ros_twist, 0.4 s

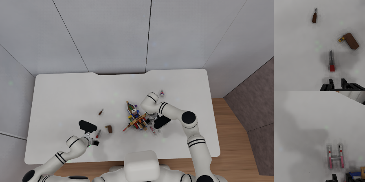R 329 -80 76, -10 -7 -99, -52 85 -1, 22. L 230 276 55, 17 -5 -98, -39 -92 -2, 22. Camera 68 22 1350, 34 -1 -94, -3 -100 0

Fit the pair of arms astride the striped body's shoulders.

right_twist: {linear: {x: -0.002, y: -0.001, z: -0.001}, angular: {x: 0.00, y: 0.00, z: 0.00}}
right_gripper: {position: 0.023}
left_twist: {linear: {x: -0.007, y: 0.003, z: -0.003}, angular: {x: 0.00, y: 0.02, z: 0.01}}
left_gripper: {position: 0.022}
